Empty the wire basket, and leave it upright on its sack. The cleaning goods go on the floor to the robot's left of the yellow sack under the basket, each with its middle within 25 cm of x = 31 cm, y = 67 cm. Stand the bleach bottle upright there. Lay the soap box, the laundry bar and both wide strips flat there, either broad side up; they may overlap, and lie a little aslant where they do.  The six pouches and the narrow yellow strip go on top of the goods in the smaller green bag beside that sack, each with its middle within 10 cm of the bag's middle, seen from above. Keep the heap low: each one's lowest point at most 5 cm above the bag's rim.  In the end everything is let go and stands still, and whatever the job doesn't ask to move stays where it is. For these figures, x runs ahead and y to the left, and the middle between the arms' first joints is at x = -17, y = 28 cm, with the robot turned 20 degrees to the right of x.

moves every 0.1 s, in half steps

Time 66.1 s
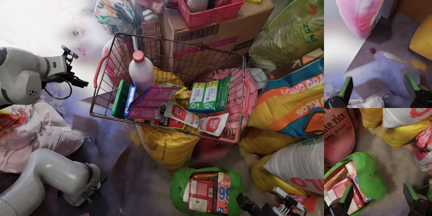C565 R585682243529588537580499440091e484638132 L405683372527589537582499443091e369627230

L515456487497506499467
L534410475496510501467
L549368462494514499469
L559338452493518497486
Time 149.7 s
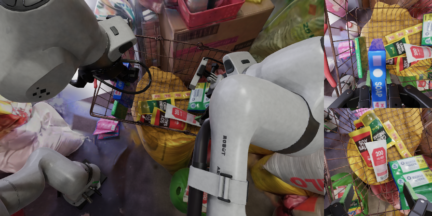C565 R531630312466592519539496592090e525613193 L472616326512596527598493482026e389615243

R491546540471480500500 L532396473505502482490
R495538535476484500500 L529410478504500485490
R494542538476482500500 L526408475504500485490
R494548538473482499500 L524406471504500485490
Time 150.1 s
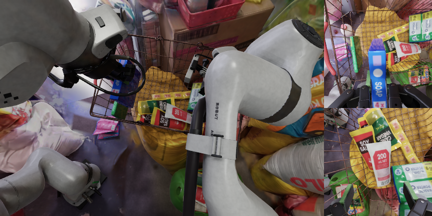C565 R529637316464593505531507595090e527616207 L474605321519594529597487478026e389615244

R493550536471480500500 L526402468503500483490
R496544534476484500500 L524412474502500484490
R498546533479486497500 L518418480500500486490
R498544526482486498500 L511428488498500489490
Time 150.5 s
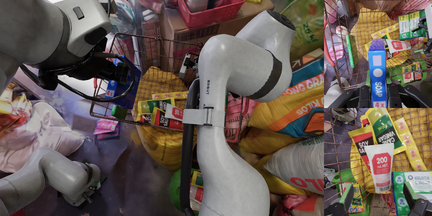C565 R526644321463593492524518595090e528622221 L474595314525592530595482474026e389615244

R498538518484488498500 L507434493496498491490
R496532512486490500500 L506440498496498491490
R498526508487490499500 L507444503496498491490
R502522506490492500500 L508450504496498491490
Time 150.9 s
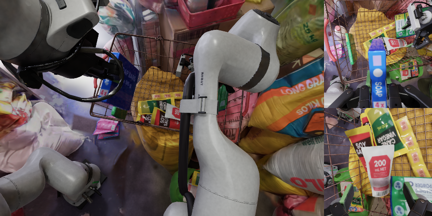C565 R525649323464592485520524595090e529627228 L473590312528592529594480473026e390614246

R502520506490494500500 L508456504497498492490
R503520505490494500500 L509458506497498492490
R502520503490494500500 L508460504497498492490
R502520503491494501500 L508460504497498492490
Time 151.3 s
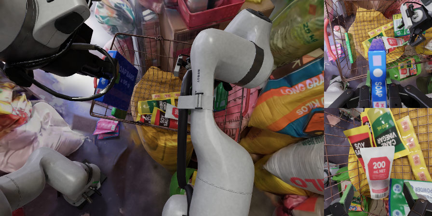C565 R524651324465592481518527595090e529631232 L472587310529591528594479472026e390614247

R504518502493496500500 L508464509497496492490
R507512500494498502500 L510468510498496494490
R509508496 L512472514498496494490
R508504494 L513476513498496494490
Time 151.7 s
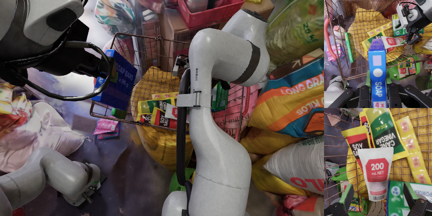C565 R523652325465591480517527595090e529632234 L471586310530591528593478471026e391614248

R510504493 L513478513497496495490
R510504493 L513478513497496495490
R509504496 L513478513498496494490
R507504500 L510478508
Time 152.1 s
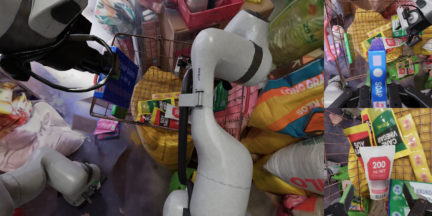C565 R524652324464591478516529594090e530633235 L473585312530591527593477473026e392613250

R502504503 L504482502
L498486497
L494492495
R496498498 L494498495
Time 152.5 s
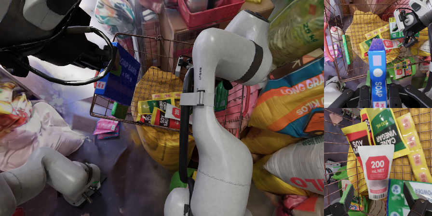C565 R525653325464591478516530594090e531634236 L474582312532591528593475473026e393612252

R498498497 L495502496
R498498497 L496504498
R498498497 L496506498
R498498497 L497504499
R498498497 L497504499
R498498497 L497504499
R498498497 L497504499
R498498497 L497504499
L497504499
L497504499
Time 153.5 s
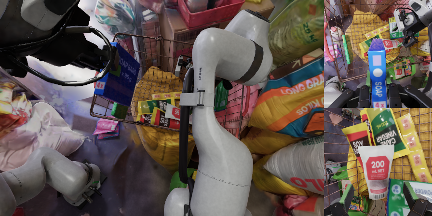C565 R525652325464591478516529594090e531634236 L474582312532591528593475473025e393612252

L497504499
L497504499
hold
hold
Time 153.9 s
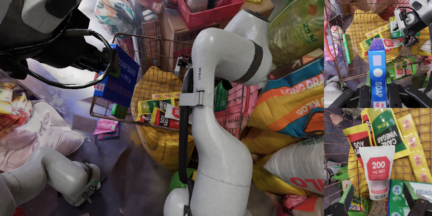C565 R524652324464591478516530594090e530634236 L473583311532591528593476473026e392613251

hold
L501498504
L501498504
L501498504
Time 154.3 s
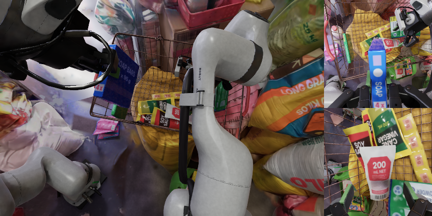C565 R524653324464590477516530594090e530634236 L473583311532591528593476473026e392613251

R502500503 L501498504
R502500503 L501498504
R502500503 L502498503
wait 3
R499512498499494491500 L471496510498506504490
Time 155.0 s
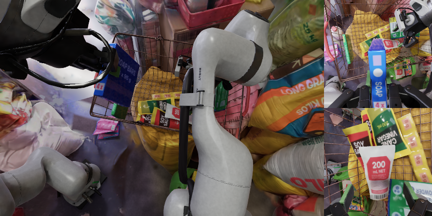C565 R524653324464591478517530594090e530633236 L473583311532590528593475473026e392613251

R497524495498490482500 L442494518496512505490
R497536492498484475500 L415490524496518508490
R496532491499484477500 L424490516495516506490
R497536485499486484500 L425492507492518506490
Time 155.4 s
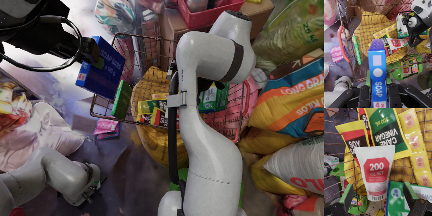C565 R522657325474594475515529594090e526632235 L462582317530591526593478469026e390613252

R501538480499488488500 L430494504490522507490
R505546475499490491500 L424496506487524506490
R506538474497492492500 L442496503489522505490
R504536473498492494500 L442500508488522503490
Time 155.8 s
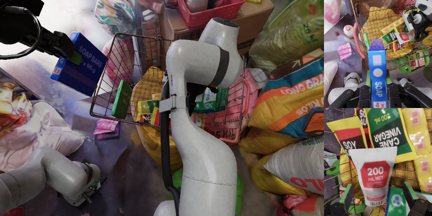C565 R522662323479594474514529595090e523628230 L449583320529593522591480463026e388613253

R503534476499494496500 L444506509486524505490
R503536479501494497500 L436512512485526506490
R504528481 L451508509486522505490
R505524482 L454514514485524506490
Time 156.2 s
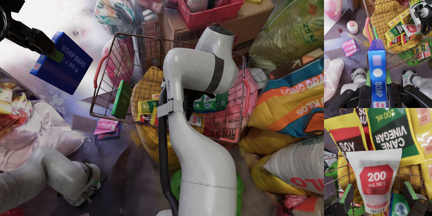C565 R521667321480594474514529595090e522625225 L437585324528595515588481456026e385613255

R505518487 L455522516483524507490
R507516488501494497500 L451530521481526508490
R506512491501494497500 L465524519483522507490
R507512493502494496500 L467532523483522507490
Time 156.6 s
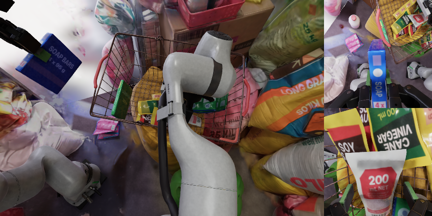C565 R520670320479594473514530594090e522623223 L426589327527596507584480450025e384612257

R505512494502494496500 L467540523481522508490
R505514494502494496500 L460550527480524509490
R505510494503494498500 L470544520481520508490
R505512494503494498500 L471550525482520510490
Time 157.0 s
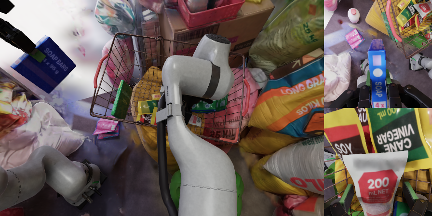C565 R520672319479594474514530595090e522622222 L419596332526596498580477444025e382612259

R507512493 L471556525482520510490
R506512491 L464564529482520512490
R505510494 L471554522483516511490
R507506495501496497500 L474556525483516511490
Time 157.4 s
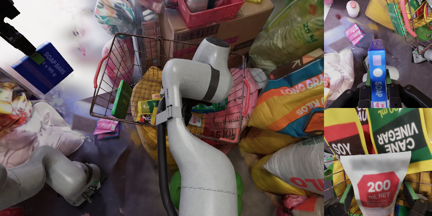C565 R520674319479594474514529595090e522622220 L412604337524597490576475440025e381612261

R508500497501496497500 L476560529483518511490
R507500500501496497500 L473568535483520511490
R507500500501496497500 L481554532485516510490
R507500500501494497460 L485556539487514509490
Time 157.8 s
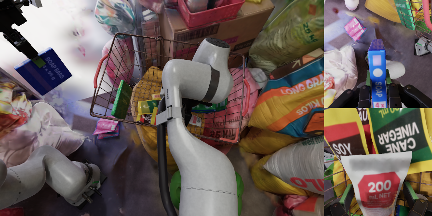C565 R520674318479594474514529595090e522621220 L406614341522596482573472437025e381612262

R507500500501496497460 L486558543487516509490
R504500499501496497460 L482564548487516509490
R503502501501498497460 L488552540490514510490
R503510508501498497460 L489554541490514510490
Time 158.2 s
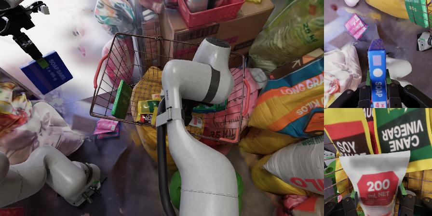C565 R521673317480595474513529595067e522621219 L402624347520595476569469435025e381612265

R501506509500498500460 L489556544490516510490
R501506509500498500460 L486562551488516508490
R501506509 L490548543490514507490
R501506509 L493550546490514507490
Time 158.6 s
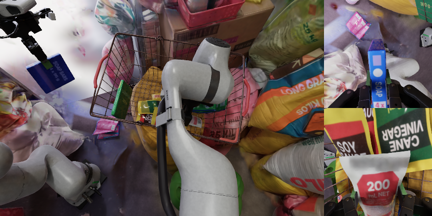C565 R521673317480595474513529595067e522621219 L398633354519594471566466433025e382612268

R500506510 L492552549490514507490
R500506510 L491558554490516507490
R501506509 L494546545491514508490
R501506509 L495548547490514507490
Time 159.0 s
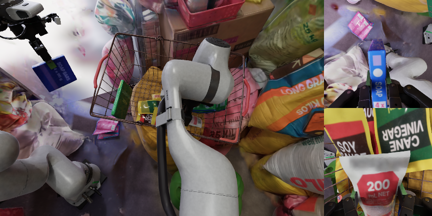C565 R521673317480595474512529595067e522621219 L395643361519593468562464430025e384611273

R501506509 L495550549490514507490
R501506509 L494558555489514505490
R501506509 L497546546492512506490
R501488504 L501548548491512504490
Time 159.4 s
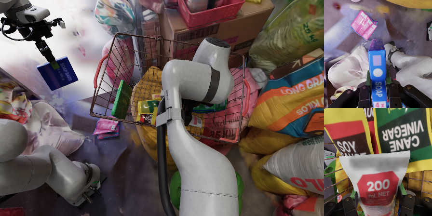C565 R521673317480594474512529595067e522621219 L391653368517592465559462428025e387611279

R501468502 L504550548489514502490
R502450499 L503556554489514498490
R502446496 L507546546489510498490
R504424488502504499490 L509552549488510496490
